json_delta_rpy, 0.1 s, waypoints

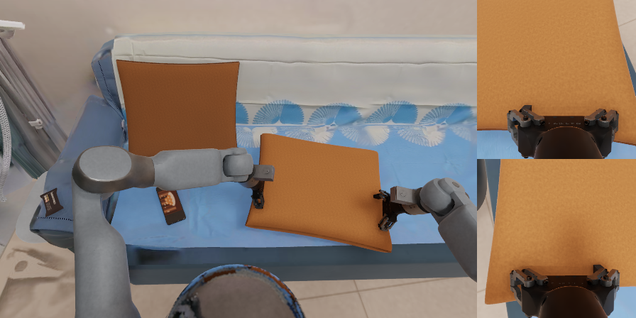R 451 -499 106, 28 20 -94, 95 -18 24, 96. L 521 -125 121, 17 -40 -90, -95 17 -26, 96. Camera 2 4 1020, 61 -2 -79, -1 -100 2

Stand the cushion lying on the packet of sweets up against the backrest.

{"right": {"position": {"x": 80.4, "y": 43.3, "z": 56.6}, "rotation": {"roll": -1.3, "pitch": -13.1, "yaw": 4.5}, "grip": 0.93}, "left": {"position": {"x": 49.2, "y": -0.4, "z": 60.7}, "rotation": {"roll": -2.7, "pitch": -12.1, "yaw": 0.6}, "grip": 0.93}}
